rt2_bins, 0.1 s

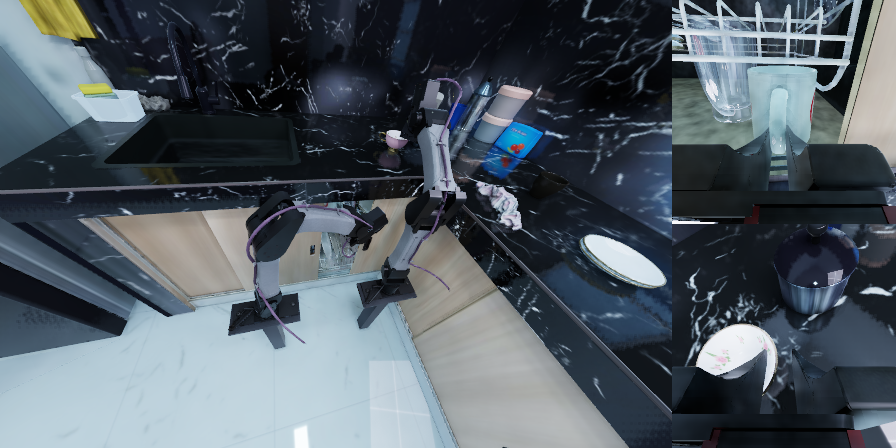R 406 -363 67, 75 -56 -34, -62 -77 -11, 28. L 269 -71 -156, 91 8 -40, -10 99 -3, 13. Camera -260 122 335, 65 -23 -72, -22 -97 11

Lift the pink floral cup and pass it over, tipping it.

0 128 128 128 128 128 128 172 133 129 127 131 132 130 255
